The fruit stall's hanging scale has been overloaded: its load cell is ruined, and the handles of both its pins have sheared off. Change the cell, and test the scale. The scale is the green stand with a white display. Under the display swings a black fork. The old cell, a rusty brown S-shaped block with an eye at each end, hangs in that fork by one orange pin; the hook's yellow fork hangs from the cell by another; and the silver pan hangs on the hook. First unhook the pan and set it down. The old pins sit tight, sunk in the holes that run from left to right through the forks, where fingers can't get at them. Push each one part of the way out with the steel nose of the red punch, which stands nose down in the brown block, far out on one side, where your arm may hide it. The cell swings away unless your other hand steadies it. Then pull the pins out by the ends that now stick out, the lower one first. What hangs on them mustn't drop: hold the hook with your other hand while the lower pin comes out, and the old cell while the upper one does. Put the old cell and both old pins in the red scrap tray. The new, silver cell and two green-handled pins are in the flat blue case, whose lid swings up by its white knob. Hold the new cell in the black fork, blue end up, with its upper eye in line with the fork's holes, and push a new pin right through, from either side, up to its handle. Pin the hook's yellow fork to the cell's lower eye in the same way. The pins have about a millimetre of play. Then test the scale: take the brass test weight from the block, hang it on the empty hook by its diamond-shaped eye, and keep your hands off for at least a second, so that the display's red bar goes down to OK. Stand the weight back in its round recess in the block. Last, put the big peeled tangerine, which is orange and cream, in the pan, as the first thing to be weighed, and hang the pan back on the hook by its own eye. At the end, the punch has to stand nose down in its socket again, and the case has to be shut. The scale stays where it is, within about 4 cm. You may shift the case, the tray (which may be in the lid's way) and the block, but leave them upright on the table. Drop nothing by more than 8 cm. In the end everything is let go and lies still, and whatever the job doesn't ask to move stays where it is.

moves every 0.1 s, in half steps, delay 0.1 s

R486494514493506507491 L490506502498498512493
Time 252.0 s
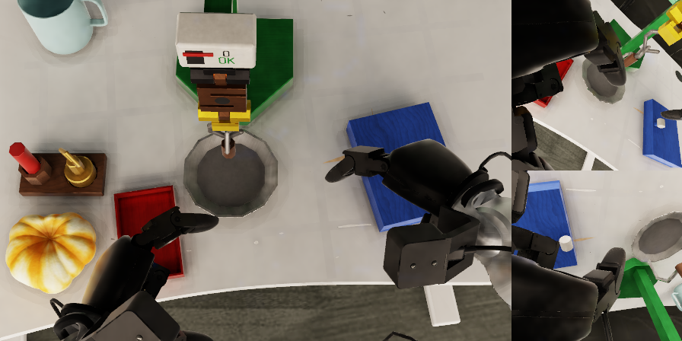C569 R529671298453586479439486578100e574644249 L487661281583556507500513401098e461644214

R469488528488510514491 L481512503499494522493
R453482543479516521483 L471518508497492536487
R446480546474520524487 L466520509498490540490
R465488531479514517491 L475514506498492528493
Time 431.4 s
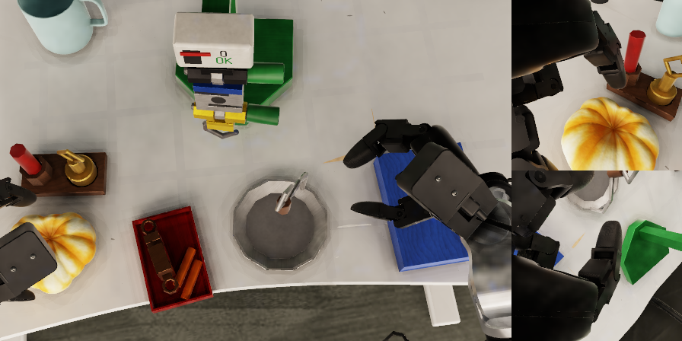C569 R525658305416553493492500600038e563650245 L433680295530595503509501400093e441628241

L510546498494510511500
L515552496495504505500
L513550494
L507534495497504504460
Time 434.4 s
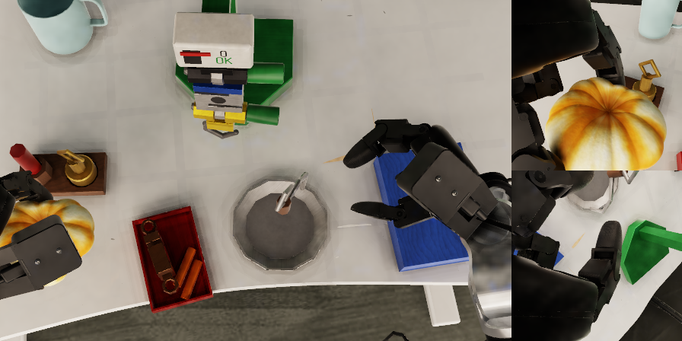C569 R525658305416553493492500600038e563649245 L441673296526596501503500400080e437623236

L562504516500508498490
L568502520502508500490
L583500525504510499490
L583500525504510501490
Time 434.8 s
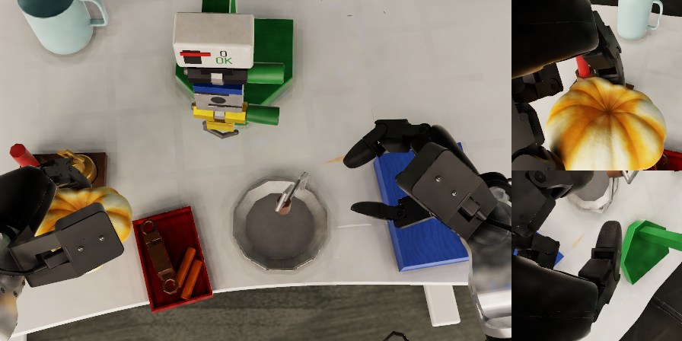C569 R525658305416553493492500600038e563649245 L452673300529596501500501400080e439626238

L583500525504510501490
L583500525504510501490
L584504517502510502490
L585510511502508502490
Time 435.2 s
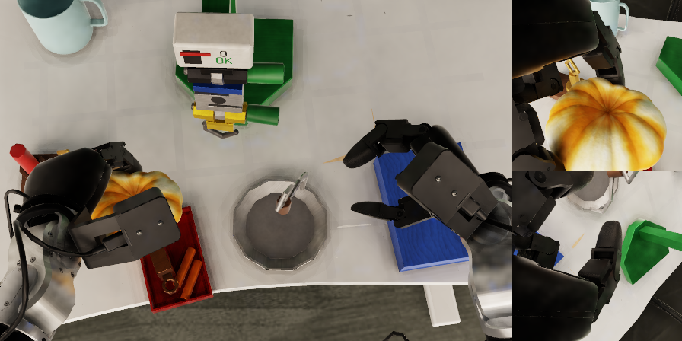C569 R525658305416553493492500600038e563649245 L466673304530595501495502400080e442630243

L586514507502506502490
L585522503504504503490
L581528498503504505490
L567526496503504505490
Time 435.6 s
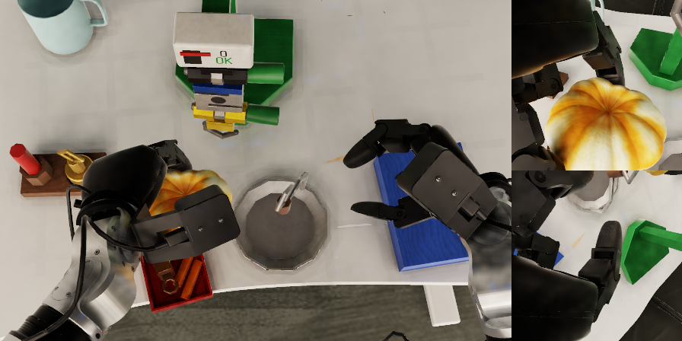C569 R525658305416553493492500600038e563649245 L480677304530595500494502400080e448635247

L565530496503504507490
L563538497503504507490
L567534496504506503490
L561524495504504501490e546528503
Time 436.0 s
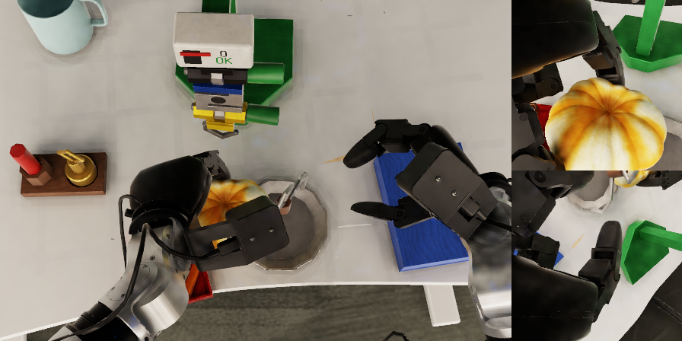C569 R525658305416553493492500600038e563649245 L490683304529596500494501400080e455640249

L559512495505504497490e542524500
L561508497503504494490
L549510499503504494490
L547516497503504494490
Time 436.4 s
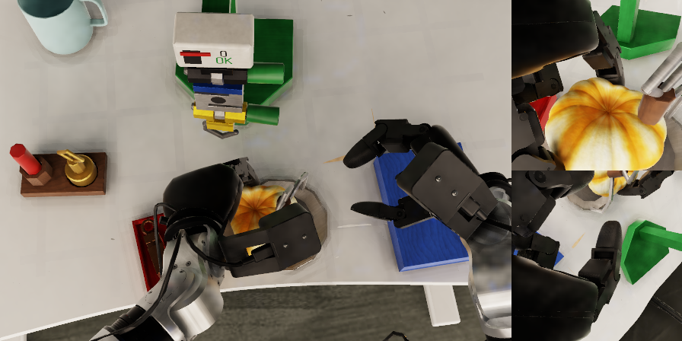C569 R525658305416553493492500600038e563649245 L498685304532595501495502400080e461643249

L535512495503506496521
L526508492500506498521
L518504491500506500519
L517502493500506500512
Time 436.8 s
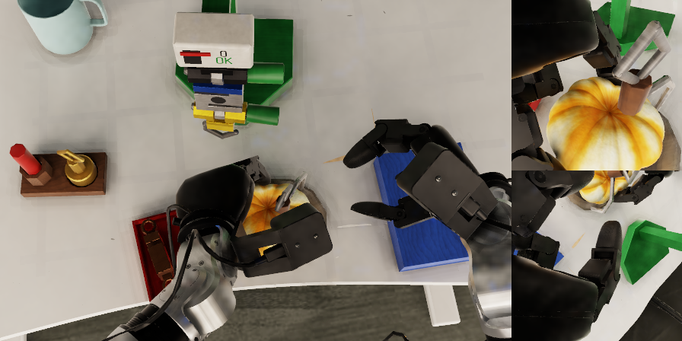C569 R525658305416553493492500600038e563649245 L500687304534594501495503400088e462644249

L503484490500506498509
L489468490500506498507
L470448483502506498500
L463440478
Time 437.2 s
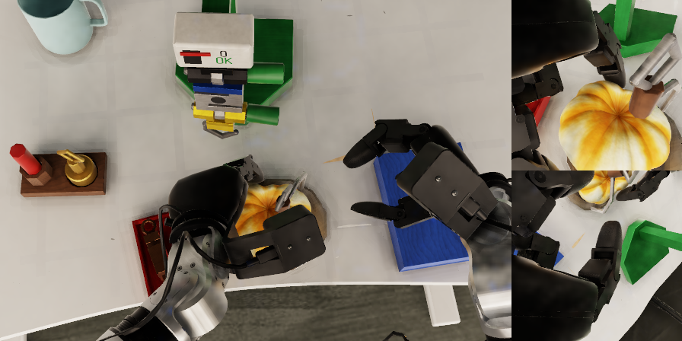C569 R525658305416553493492500600038e563650244 L496684303533594500494503400092e459643248

L477454480
R490508498 L479456477501502492489
R480518497500502502500 L470456469502498490489
R472524498 L457450465501496492492
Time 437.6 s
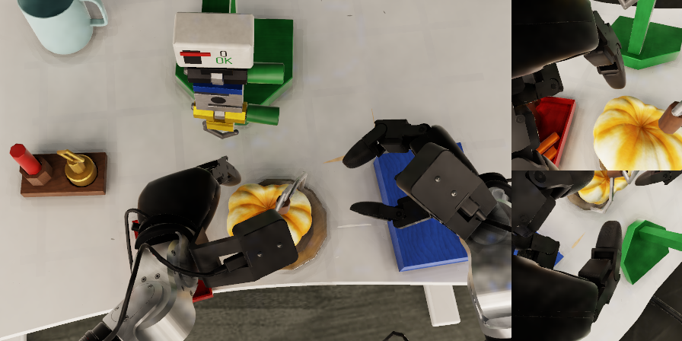C569 R524659305415552493493501600038e562650244 L488677298534594500495502400089e451639243

R468526497499500504500 L460442472504494484489
R468528497 L455440477503490478491
R466526495499500504500 L454442481506486475493
R466526495 L454438483506486475491
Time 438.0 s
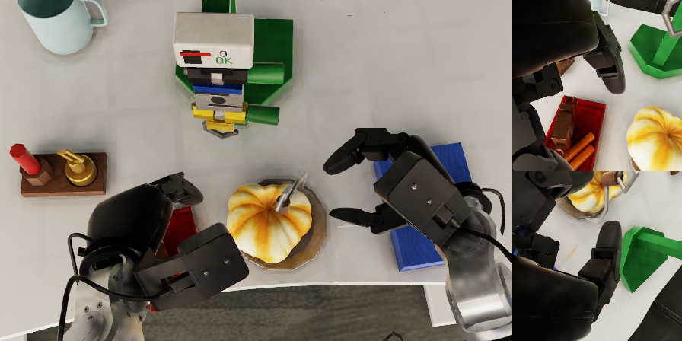C569 R519663304413550494494501600038e559651243 L479669292543590502502502400079e444634233

R466526495500500502500 L450438482506486475493
R468526495 L450438484506486475495
R478516497 L450440486508484475491
R486508498 L451442487508486477492
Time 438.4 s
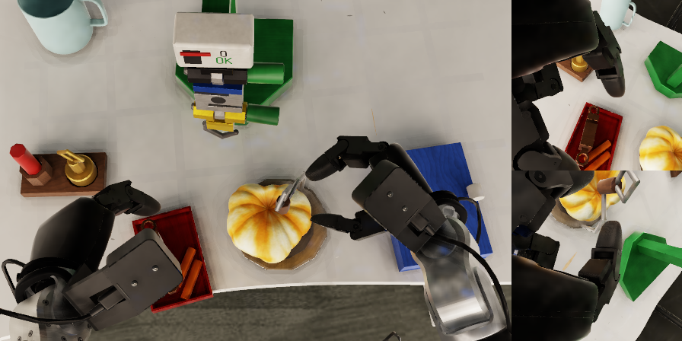C569 R515667304413549495495502600038e556651242 L469660288555583509513502401071e441629224

R492502497 L455448489507488481494
R494500499 L463456492504490484500
R492500499 L469466493504492486495
R494500499 L473474492502492490495
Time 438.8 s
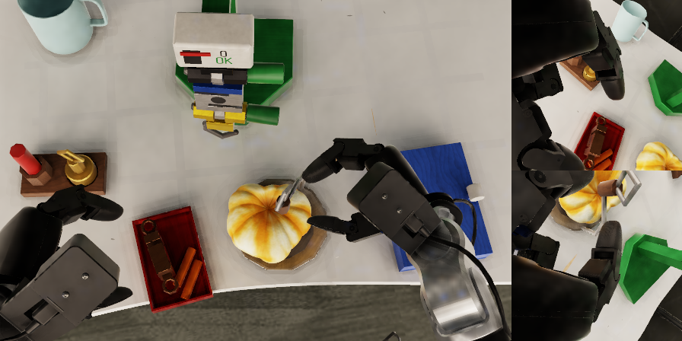C569 R514667304413549495495502600038e556651242 L462653286562577515520502402065e440626218

R494500499 L479480493501494492500
L483484493501496494500
L485486494501496494500
L485488494501496496500
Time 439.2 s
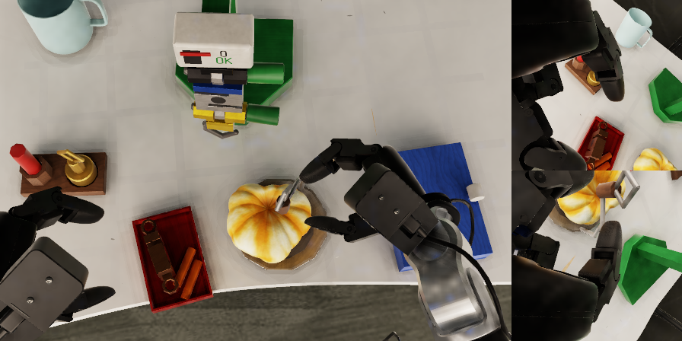C569 R514667304413549494494501600038e555651242 L459650285565574517523502403062e441625216

L485490494499496496500
L485490494499496496500
L489494494
L492496497
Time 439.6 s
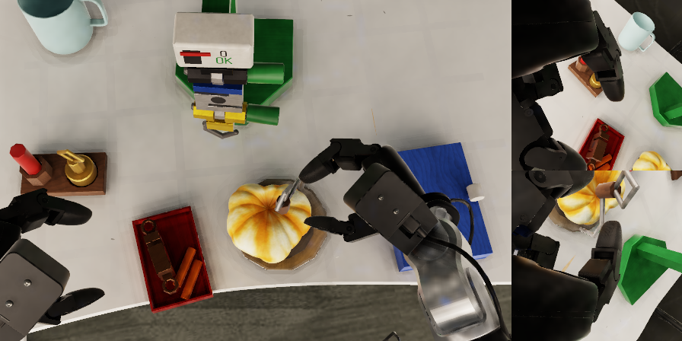C569 R514667304413549494494501600038e555651242 L457649285567572519526501403062e441624214

L496500497
L498502498e505508497
hold
L496502497
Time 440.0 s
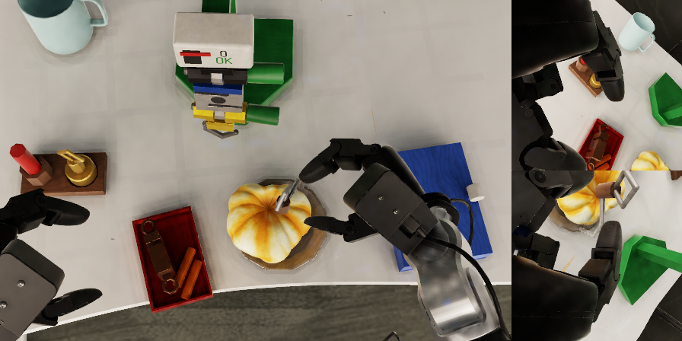C569 R514667304413549494494501600038e555651242 L457648285568571519526501403062e441625214

hold
hold
hold
hold
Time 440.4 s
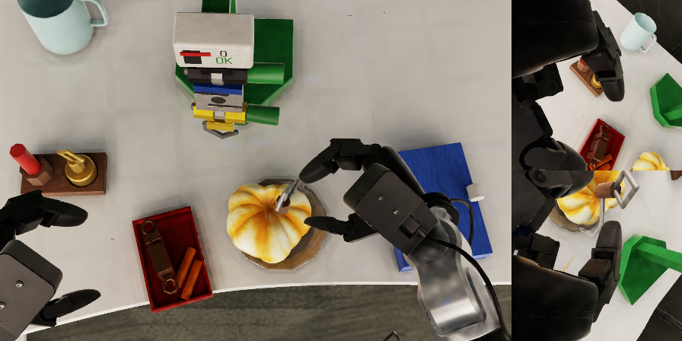C569 R514667304413549494494501600038e555651242 L457649284567572519526501403062e441625214

R486508498502498502500
R472516498
R462522496
R460524496500496500500
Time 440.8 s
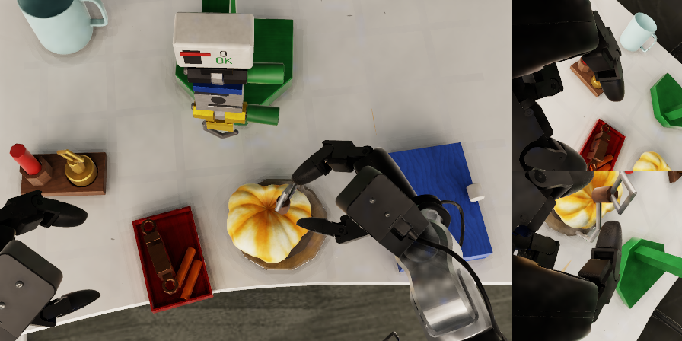C569 R510669304413548494494500600038e554651243 L457649284567572518526501403062e441625214

R472518496500496500460
R486510498500496500460
R496504499500498500472
R498500500500498500490
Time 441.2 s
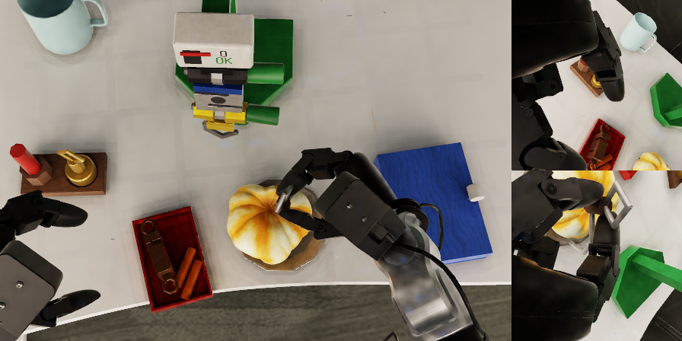C569 R507671303413548493492500600013e552652243 L457649284567572518526501403062e441625214

R498500498500500500490
R498500498500500500490
R500478498
R500458498
R495440505500496500490
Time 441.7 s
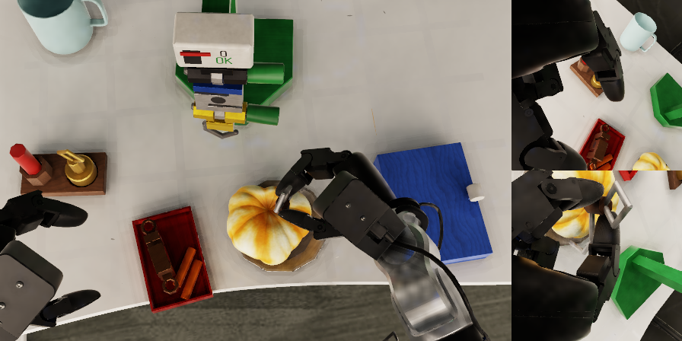C569 R507669303413549492492502600013e552651245 L457649284567572518526501403062e441625214

R490434513502492500490
R475452529502480502490
R468472538500474500490
R473492530498478502490
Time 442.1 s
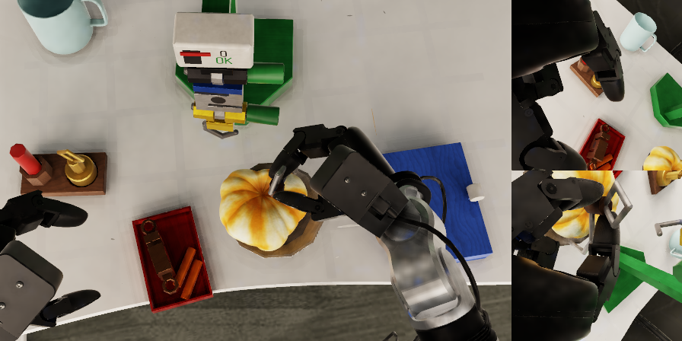C569 R503661307415550484482500598013e551651251 L457649284567572518526501403062e441625214

R482498526497486504490
R486496526499490504490
R485492530502490502490
R488492523500494502490
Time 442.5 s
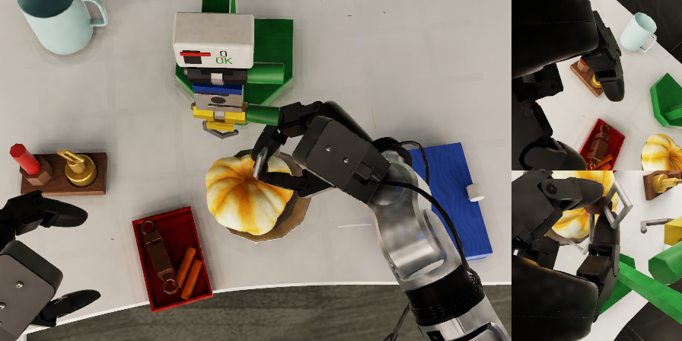C569 R500661312417550477474501597013e550649258 L457649284567572518526501403062e441625214

R493494521
R495492521
R493490521501498506490
R493488521503498507490
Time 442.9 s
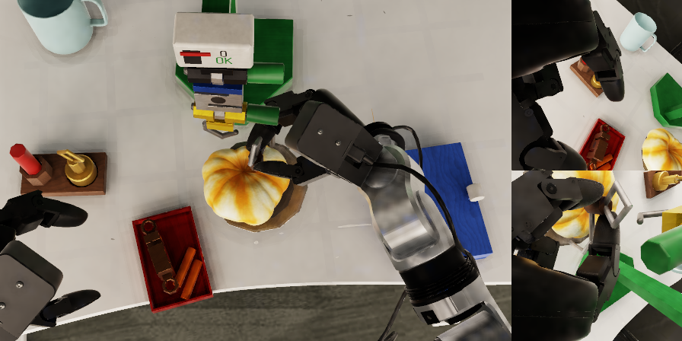C569 R499662314418551475473503596013e549648262 L457649284567572518526501403062e441625214

R493486521503500507490
R493486519503500505490
R494486513
R497486510
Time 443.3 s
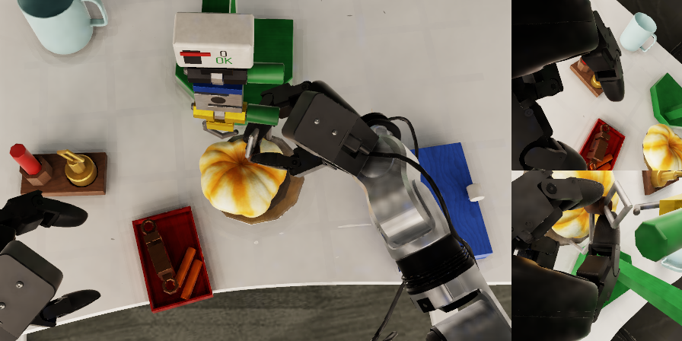C569 R499662316418551475472503596013e548647264 L457649284567572518526501403062e441625214

R497486508503500507490
R497484508503500507490
R497484508503500507490
R497484506503500505490
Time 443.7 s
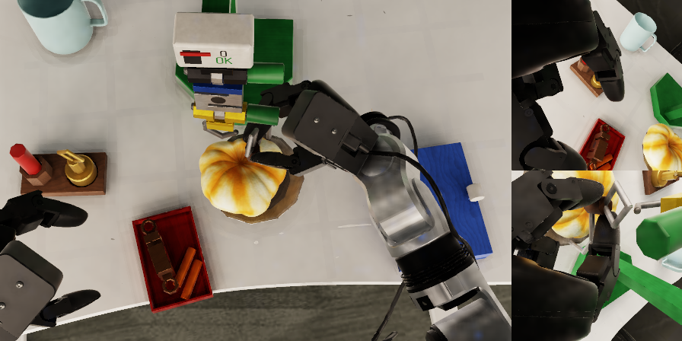C569 R499662317417550475472503596013e548647264 L457649284567572518526501403062e441625214

R497488504
R498492502
R500494502
R500496502
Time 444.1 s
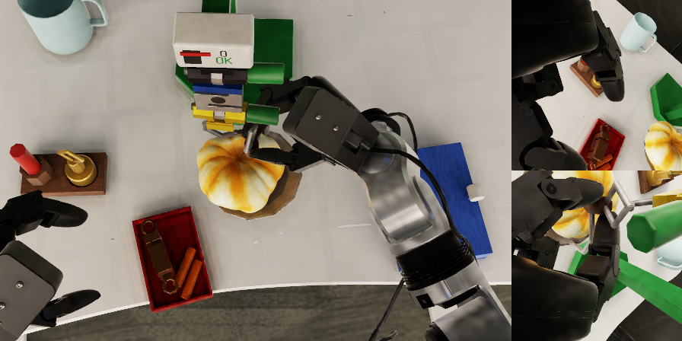C569 R498661317417549475472501596013e548647264 L457649284567572518526501403062e441625214

hold
hold
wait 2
R493504503500502502490
R489508508501504506490
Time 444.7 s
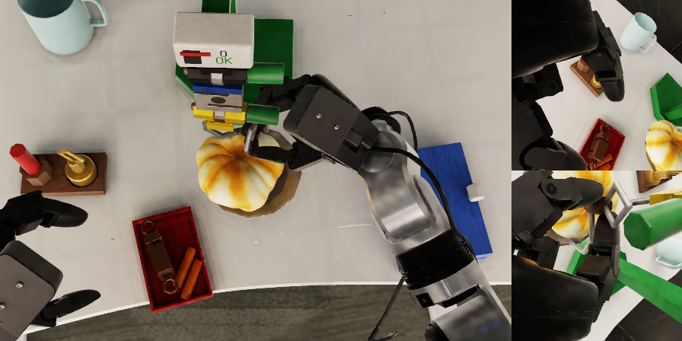C569 R498660317416549475472501596013e547647265 L457649284567572518526501403062e441625214

R480508509501504504490
R475508506
R473512502
R476520500
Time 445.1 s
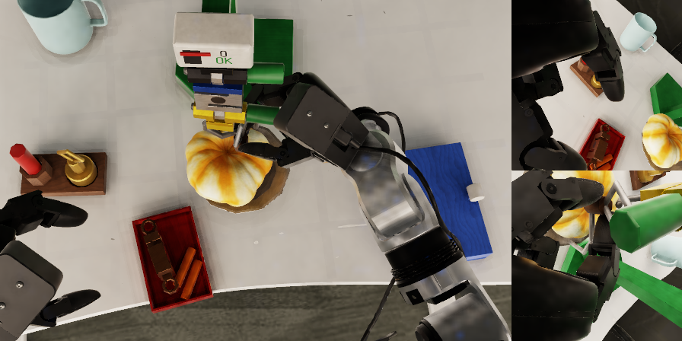C569 R494661319414546478474499597013e545646265 L457649284567572518526501403062e441625214

R480524499
R480524499
R484524500
R490526498
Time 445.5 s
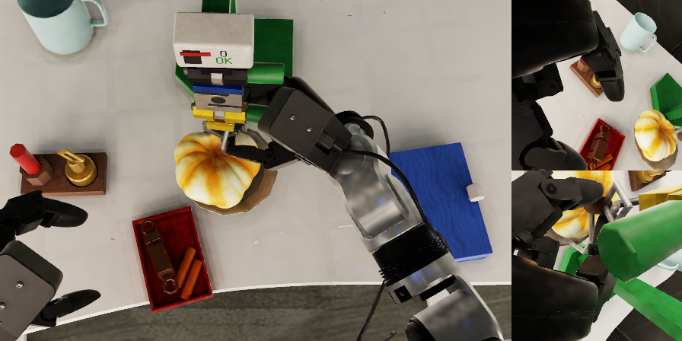C569 R491665319414547478475500597013e543646266 L457649284567572518526501403062e441625214

R494526497
R496526497
R496518497
R499514496
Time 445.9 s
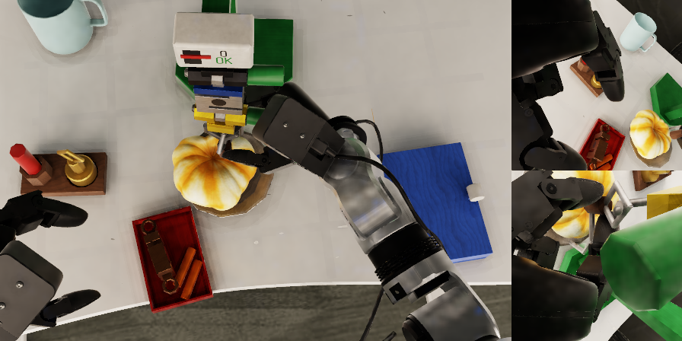C569 R491668319415547478474499597013e543645266 L457649284567572518526501403062e441625214

R499508496498498500534
R499506496498498500534
R501508496496500499527
R503510496496500497518
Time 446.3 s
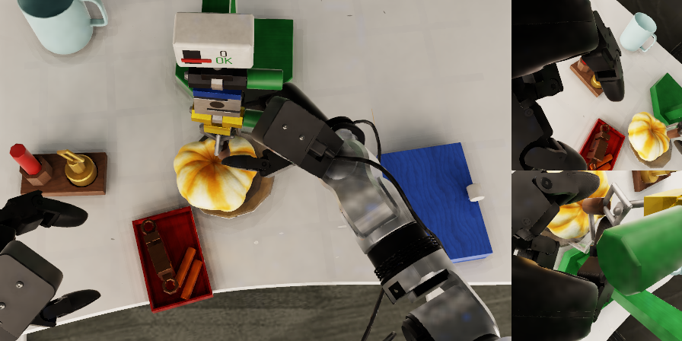C569 R490668319415547477473498596030e543645267 L457649284567572518526501403062e441625214

R522496503496500497512
R541484508496500497509
R564472506498502498508
R573468497501506496507
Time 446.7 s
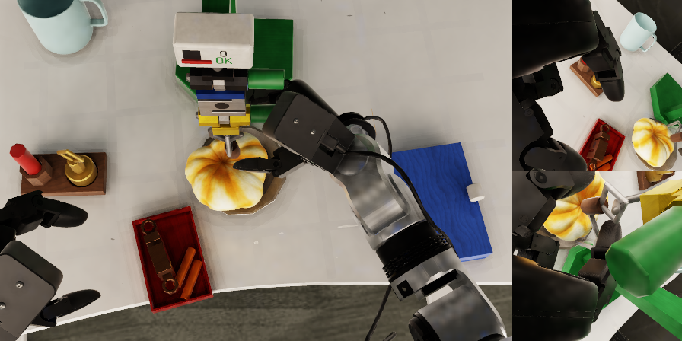C569 R496666320415548476473500596037e546646266 L457649284567572518526501403062e441625214

R562470493501506496506
R561470485503506492508
R568476478502508490508
R577476473502510488507
